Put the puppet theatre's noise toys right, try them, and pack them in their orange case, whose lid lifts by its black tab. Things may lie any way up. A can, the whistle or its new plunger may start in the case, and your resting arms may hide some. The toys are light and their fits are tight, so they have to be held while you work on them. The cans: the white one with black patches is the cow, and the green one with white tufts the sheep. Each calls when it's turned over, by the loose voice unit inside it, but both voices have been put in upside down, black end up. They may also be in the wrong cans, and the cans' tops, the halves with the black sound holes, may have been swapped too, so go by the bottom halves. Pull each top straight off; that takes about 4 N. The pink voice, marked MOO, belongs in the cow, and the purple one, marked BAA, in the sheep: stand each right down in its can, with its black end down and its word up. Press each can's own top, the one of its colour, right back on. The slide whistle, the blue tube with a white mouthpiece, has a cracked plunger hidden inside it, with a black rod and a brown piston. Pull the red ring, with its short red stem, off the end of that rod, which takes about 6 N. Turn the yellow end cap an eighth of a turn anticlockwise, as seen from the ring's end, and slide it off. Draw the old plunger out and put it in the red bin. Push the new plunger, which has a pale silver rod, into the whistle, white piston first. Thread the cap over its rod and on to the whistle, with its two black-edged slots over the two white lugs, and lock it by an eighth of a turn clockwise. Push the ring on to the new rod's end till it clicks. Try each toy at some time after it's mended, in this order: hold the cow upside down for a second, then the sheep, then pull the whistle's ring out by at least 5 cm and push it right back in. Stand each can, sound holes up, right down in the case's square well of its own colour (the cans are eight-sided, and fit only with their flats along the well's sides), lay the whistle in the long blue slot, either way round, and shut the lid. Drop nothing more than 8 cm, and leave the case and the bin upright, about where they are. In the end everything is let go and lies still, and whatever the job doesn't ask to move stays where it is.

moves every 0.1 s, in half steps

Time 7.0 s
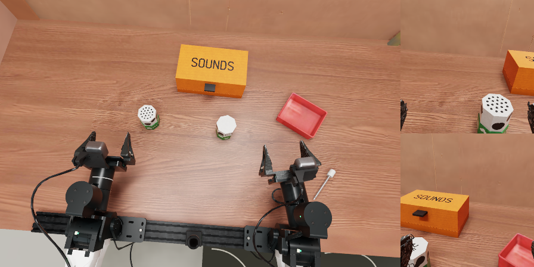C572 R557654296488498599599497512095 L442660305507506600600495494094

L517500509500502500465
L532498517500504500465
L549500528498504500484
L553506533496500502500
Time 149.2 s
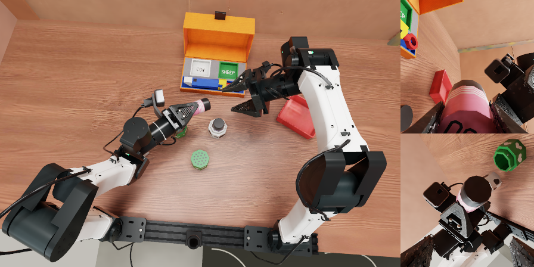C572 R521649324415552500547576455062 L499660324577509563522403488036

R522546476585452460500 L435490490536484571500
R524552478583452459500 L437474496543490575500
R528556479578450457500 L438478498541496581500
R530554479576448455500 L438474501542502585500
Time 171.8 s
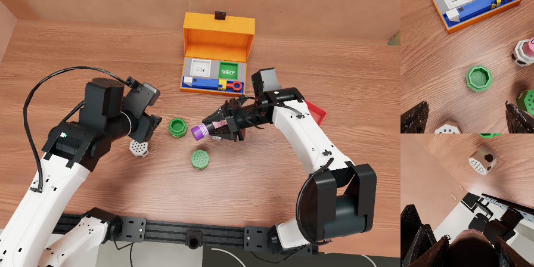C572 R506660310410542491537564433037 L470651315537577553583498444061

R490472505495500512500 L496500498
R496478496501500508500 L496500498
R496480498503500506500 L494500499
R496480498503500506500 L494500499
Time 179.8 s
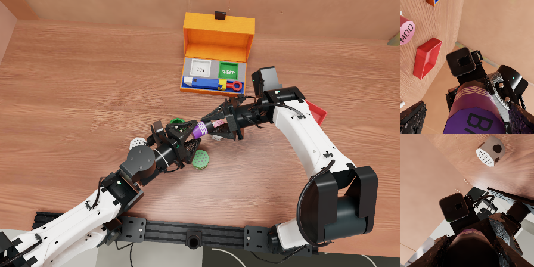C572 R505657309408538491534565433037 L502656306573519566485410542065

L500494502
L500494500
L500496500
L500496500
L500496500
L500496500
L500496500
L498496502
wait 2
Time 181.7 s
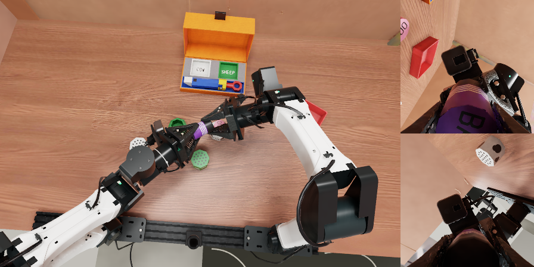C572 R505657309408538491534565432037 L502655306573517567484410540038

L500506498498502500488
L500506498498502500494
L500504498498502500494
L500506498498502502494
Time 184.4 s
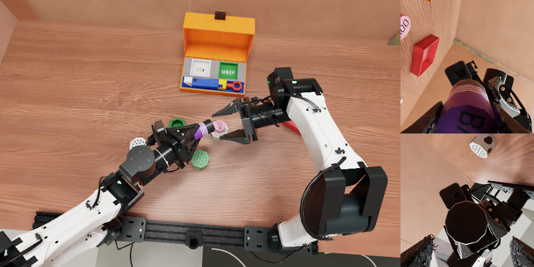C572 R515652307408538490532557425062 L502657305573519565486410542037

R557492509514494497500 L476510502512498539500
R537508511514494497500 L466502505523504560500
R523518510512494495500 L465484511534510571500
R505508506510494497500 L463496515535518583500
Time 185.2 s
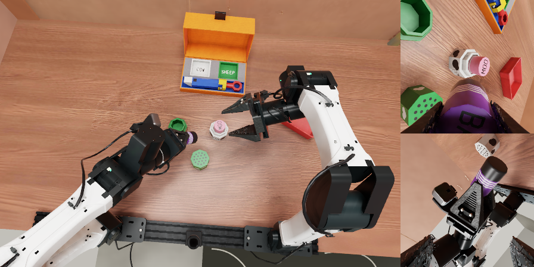C572 R519649308408538491533565431062 L491668304550568554563429530037

L458508522524552588500
L456510522518558585500
L456512520511562583500
L456514520507568578500
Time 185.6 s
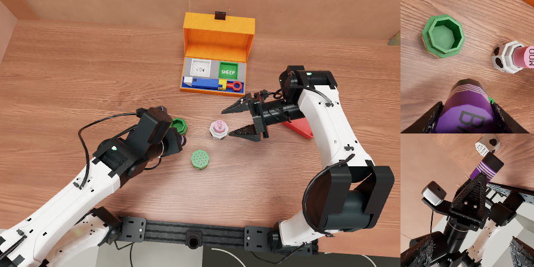C572 R519648308408538491534565432062 L484672304532586541592463507037

L456514520503572576500
L464514529500570564500
L475516540499566554500
L491516553501548536500
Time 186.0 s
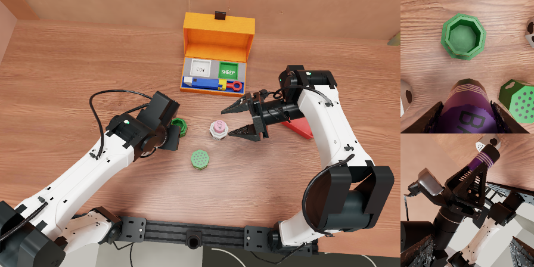C572 R519648308408538491534566433062 L480675308516595528597490477037

L501518558504530524500
L500510540505518516500
L494502525507510509500
L493494517507506507500
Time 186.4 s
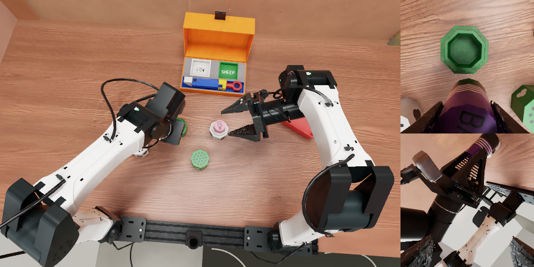C572 R519648308408538491534566433062 L481678312513596525594496468037

L493492515507502505500
L493492515507500505500
L491496511505500506500
L491496511505500506500
L491496511505500506500
L493496511505500506500
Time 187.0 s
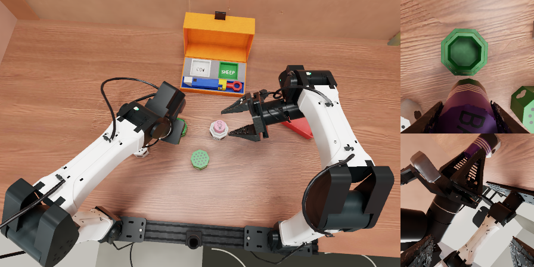C572 R519648308408538491534566433062 L481678313513596526594496467037

L493496511505500506500
L493498509504500504500
L493500509
L493500507
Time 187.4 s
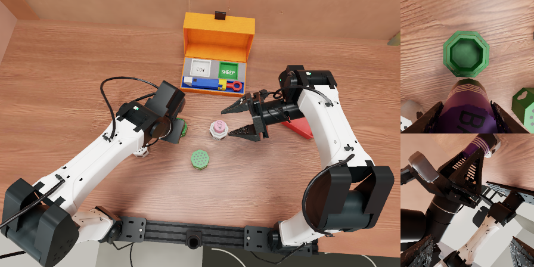C572 R519648308408538491534566433062 L481677313513596527594497467037

L495500507
L495500507
L495500507
L495500507
L495500507
L495500507
L496500504
L496500502
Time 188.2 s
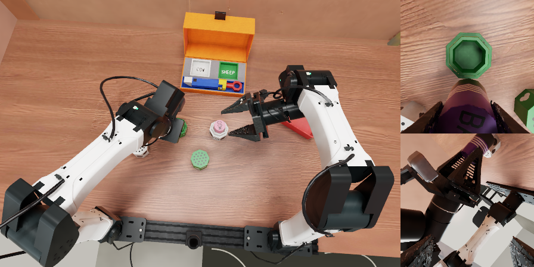C572 R519648308408538491534566433062 L480677314512595528594498467037

hold
hold
hold
L505504512
L510510525504500502500
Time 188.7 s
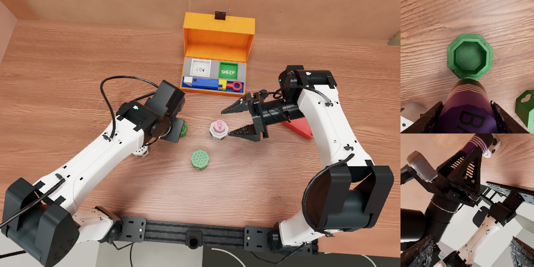C572 R519648308408538491534566433062 L481678315512595528594498467037

L515512535
L515512537504500502500
L515510537
L515508535504500500500
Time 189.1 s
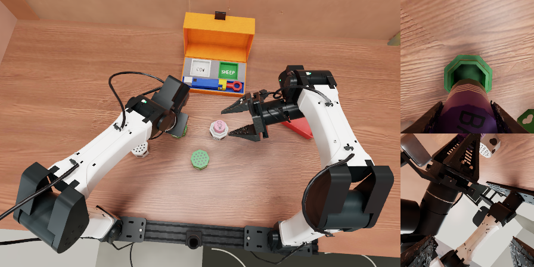C572 R519648308408538491534566433062 L483680320511595530594499467037

L510504523
L505500512
L503498506
L503496506
L502496504
L502498504
L502498504
L502498504
L502498504
L502498504
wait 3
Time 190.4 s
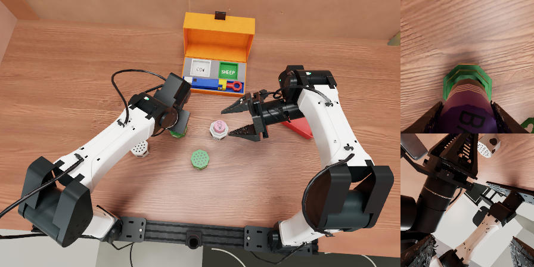C572 R519648308408538491534566433062 L484681322511594531594500467037

hold
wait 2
L500502502
hold
hold
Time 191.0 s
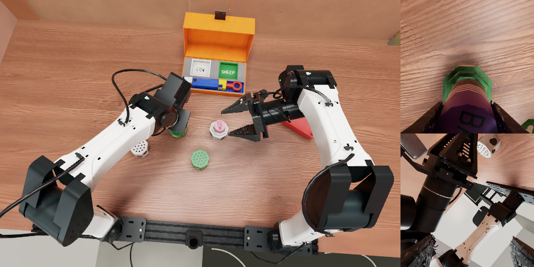C572 R519648308408538491534566433062 L484681323511594531594500467037

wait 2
L500506500
L500512500496500502500
L498520496494500505500
L498522496492500505500
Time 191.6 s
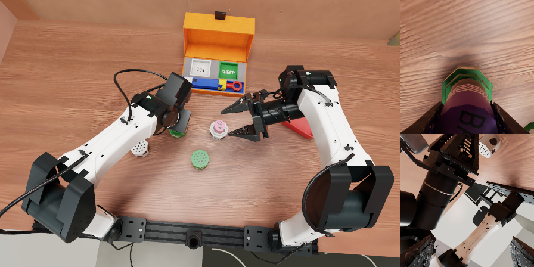C572 R519648308408538491534566433062 L484682323511595530594500467037

L495520494494500505500
L495518494494500505500
L495518492494500505500
L495518492494500505500
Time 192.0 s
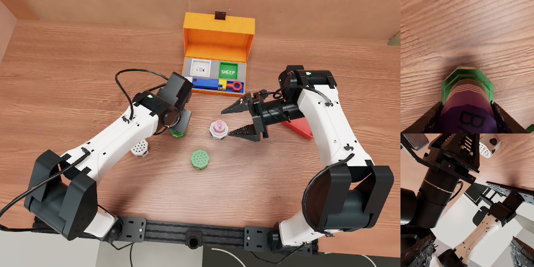C572 R519648308408538491534566433062 L485683324510595530594500467037

L495518490494500505500
L495518490494500505500
L493518491494500505500
L493518491494500505500
L493518491494500505500
L495518490494500505500
L495518490494500505500
L493518491494500505500
L493518491494500505500
L495518490494500505500
L495518488494500505500
L497482494504500498500
L502446500513500491500
L502448500513500493500
L500452500511500493500
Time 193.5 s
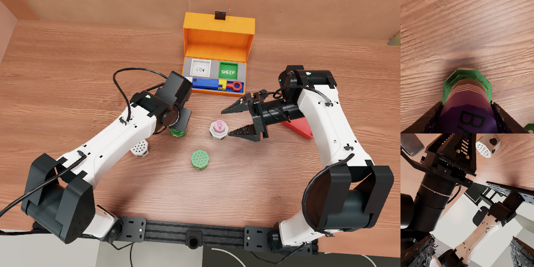C572 R519648308408538491534565432062 L485681324511594532594500467037

L500466498508500495500
L500474498506500495500
L500492496502500498500
L500508496496500502500
L500508496
L500506496
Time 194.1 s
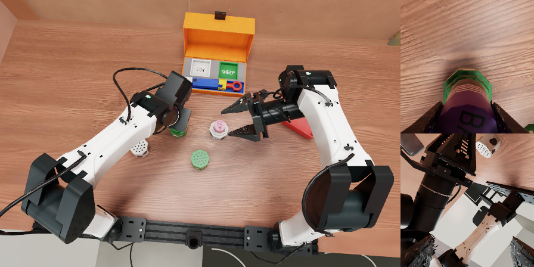C572 R519648308408538491534565432062 L485681324511594532594500467037

L500498496
L500494496
L500494496
L500494496
L500494496
L500494496
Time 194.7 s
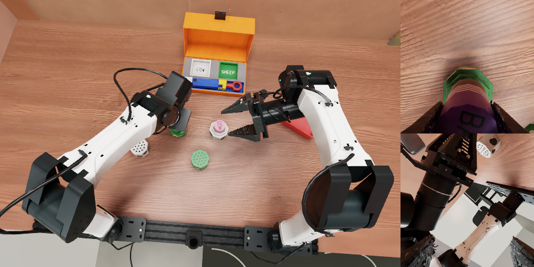C572 R519648308408538491534565432062 L484682324511594531594500467037

L502494498
L502494500
L502494500
L502494500
L502496500
L497502492498496500500
L493508485492494501500
L495508486492494501500
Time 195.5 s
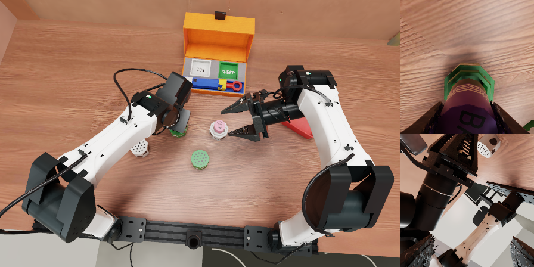C572 R519648308408538491534565432062 L484682323510595530594501467037

L497504492496494498500
L502502500500498498500
L504500504502500498500
L504500504
L504500502
L504500502
L504500502
L504500502
L504500502
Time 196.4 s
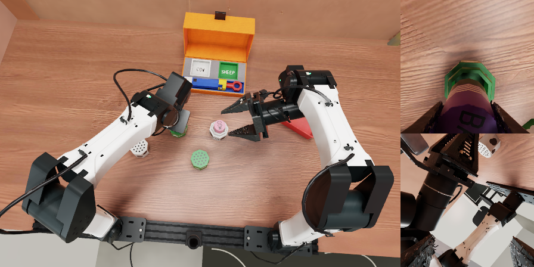C572 R519648308408538491534565432062 L483682323509595529595501468037

L504500502
hold
hold
hold
L502488500504496496500
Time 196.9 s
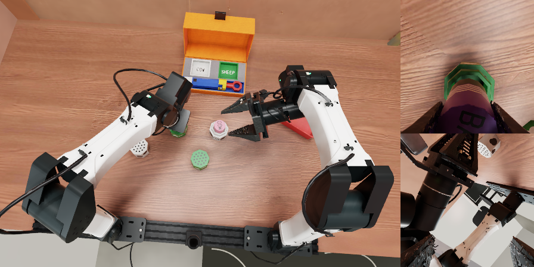C572 R519648308408538491534565432062 L484682323509595530595500468037

L502474500505494492500
L502474500505494493500
L502476498505496493500
L502482498504498496500
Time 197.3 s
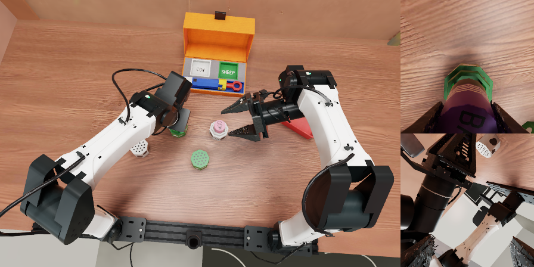C572 R519648308408538491534565432062 L484681323510595531595499470037

L502484498
L502494498502500498500
L500506498498502500500
L500504496
L500504496
L500504496
L500504496
L500504496
L500504496
L500504496
L500504498
L500504498
L500504498
L500504498
L500504498
L498504498
L498512498496500502500
L498520496494500503500
L498526496492500505500
L498526496492500505500
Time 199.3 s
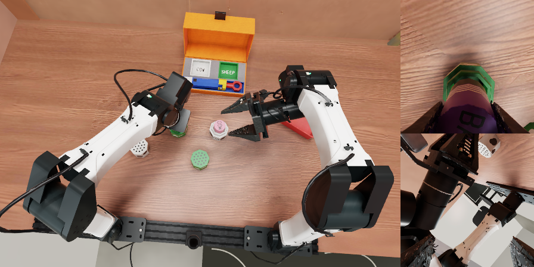C572 R519648308408538491534565432062 L484683323509595529595500470037

L498524496494500505500
L498522496494500505500
L498516496
L498512496
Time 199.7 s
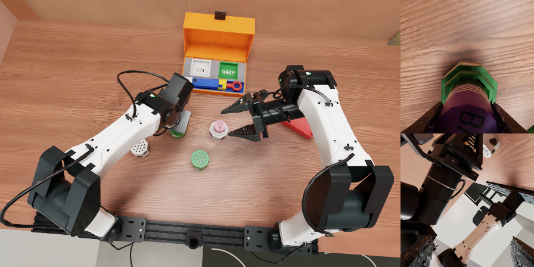C572 R519648308408538491534565432062 L484686323508596527595501470037

L500504498
L500502498
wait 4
R504522518514492495494 L502510500
R507542537525484490494 L504520504
R511552561553472489488 L504526504496500500500
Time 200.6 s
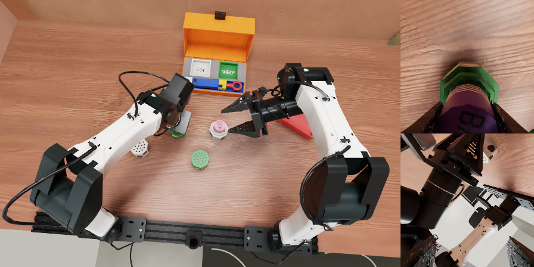C572 R519651310409540490536566435057 L484687323507596525595501470037

R512550571575464489490 L504528504496500502500
R511542577593456490494 L502526502
R511540579599450489500 L502522504498500502500
R511544579599446489500 L502516502
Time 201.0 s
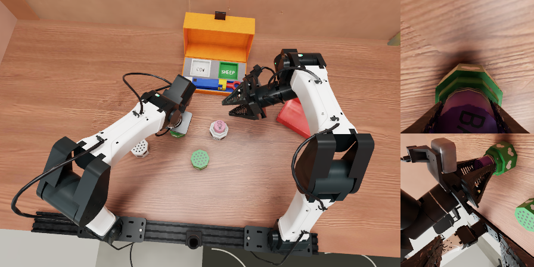C572 R521659324413549490550584477047 L484691323506597523595502470037

R513548581599444487500 L502510500
R513550579597442487500 L502508498498500500525
R513550579597442485500 L500506496498500500525
R513552579597438485500 L502504498498500500514
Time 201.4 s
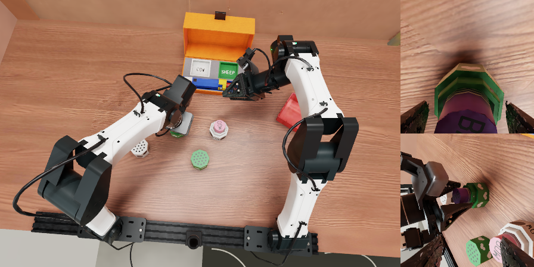C572 R522666336418557493554581524047 L484692323505597523595502470061

R513552577595438484500
R513554577593436484500
R513554577591434482500
R513556573589432480500
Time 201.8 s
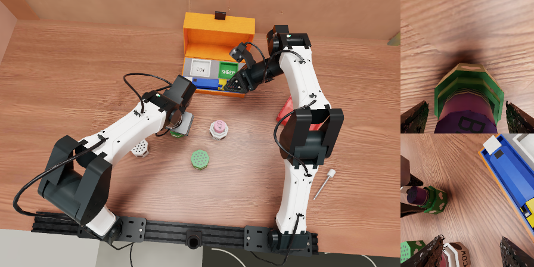C572 R524675351425566498542550575047 L484692323505597522595502470061

R514558569584430478500
R504558566579436483500
R492558565573442485500
R476556546549458492500 L505464490502502498500
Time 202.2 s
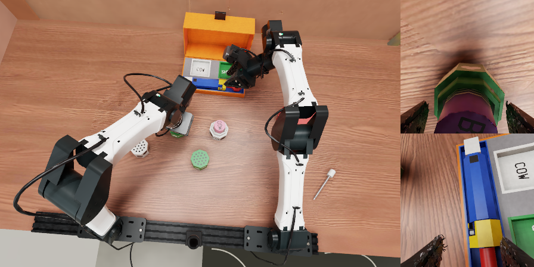C572 R524684361430572503519514597047 L484692323505598522595502470061

R466554529530474493500 L510426477506502495500
R475536512516486497500 L510406481509502493500
R488520503506494497500 L513392491513502491500
R500490498504498498500 L512420501513500491500
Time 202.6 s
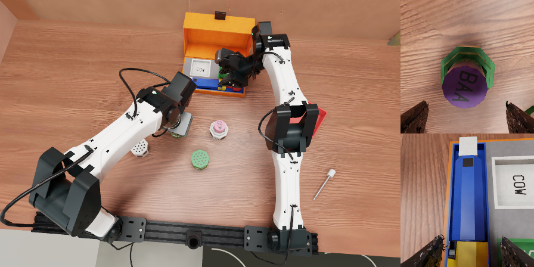C572 R520688364431572505511504599047 L483682319505598521595502468061

R502460502510498499500 L508454503509498493500
R504460502510498499500 L500486504504498498500
R502462504510498499500 L493498511502496500500
R502462504510498499500 L495498510
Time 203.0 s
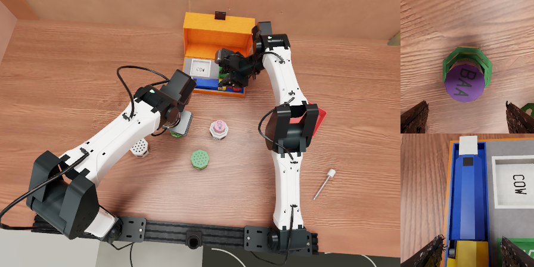C572 R520688364431573505511504599047 L483680319505598521595502469061

R503462506510500499500 L499498508
R503462506512500501500 L501496508
R502462504510500501500 L501496508
R502462502508500499500 L499494508
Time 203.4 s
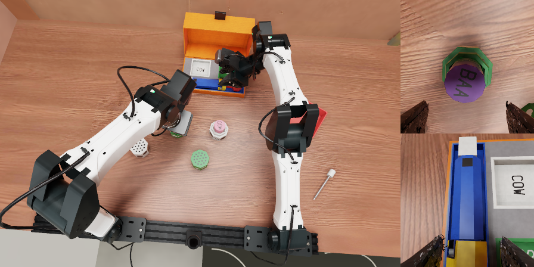C572 R520688364432573505511503599047 L483681319505598521595502469061

R502464500508500499500 L501494508
R502466502508500499500 L501494508
R502466500508500499500 L501494508
R502466502508500499500 L501494508
R502466500506500501500 L501494508
R502466502506500501500 L499496506
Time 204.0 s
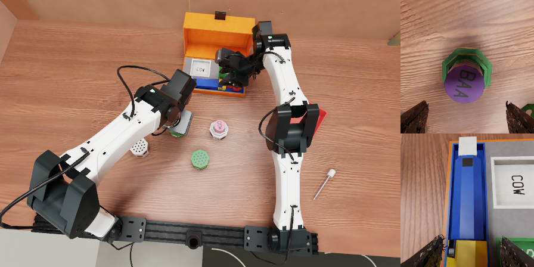C572 R520688364432573506511502599047 L483680319505598521595502469061

R502466502508500501500 L499496506
R502466502508498501500 L498498504
R502466502506500501500 L498498504
R502466502508500501500 L498498504
R500466504508500501500 L498498504
R502466502506500501500 L498498504
R502466502508500501500 L498498504
R502466502508500501500 L498498504
R502466502506500501500 L498498504
R502466502506500501500 L498498504
R502466502508500501500
R500466504508498501500
R500466502506498501500
R500474504506500501500
R500498504502500500500
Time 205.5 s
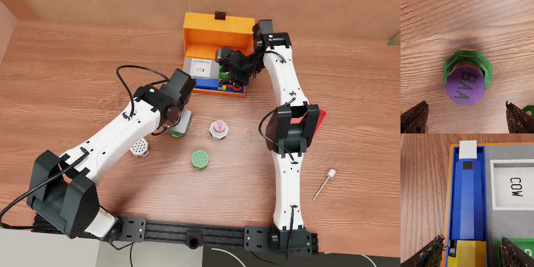C572 R520686364432573506511502599047 L483680320505597522595502469061

R502512498
R502510498
R502510496
R502502498
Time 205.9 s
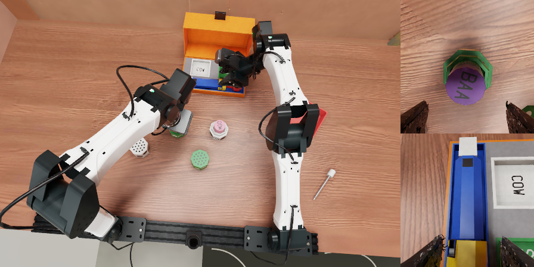C572 R520688364432573506511502599047 L483680320505597522595502469061

hold
hold
R494488501504502500500
R486474503508504501500
R474474500508508501500
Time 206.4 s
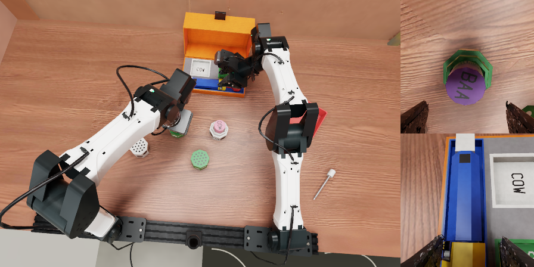C572 R519690365432573507511500599047 L483680320505597522595502469061

R462464501510510501500
R458500498500510502500
R457544494490508501500
R465558491488508499500
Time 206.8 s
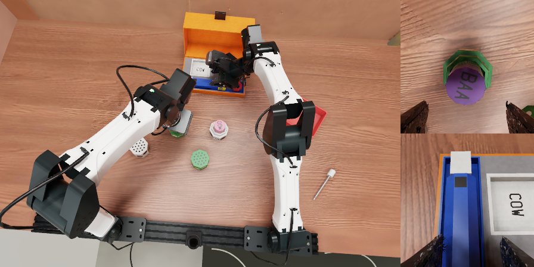C572 R512691366431571512513496599047 L483680320505597522595502469061

R469558495488506499500
R483550491488506497500
R493540493490504497500
R500516496494504499500
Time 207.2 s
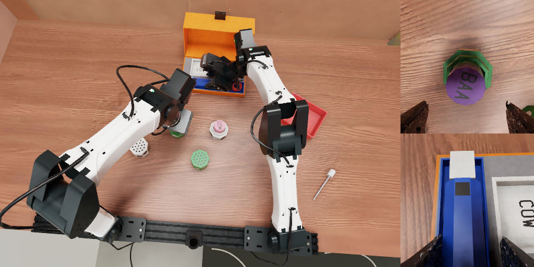C572 R509695366431572511515498599047 L483680320505597522595502469061

R502496500498502500500
R502498498
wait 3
R502498500500502500492
R502498500500502500492
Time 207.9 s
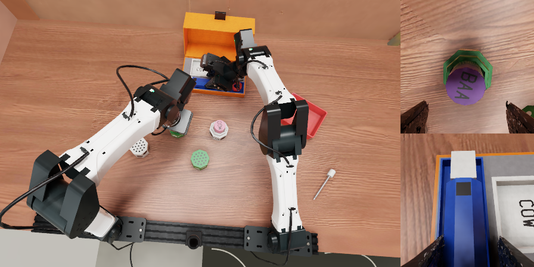C572 R509695366431572511515499599043 L483680320505597522595502469061

R502498498500502500484
R500496500500502500484
R502494502500502498484
R502494502502502498484
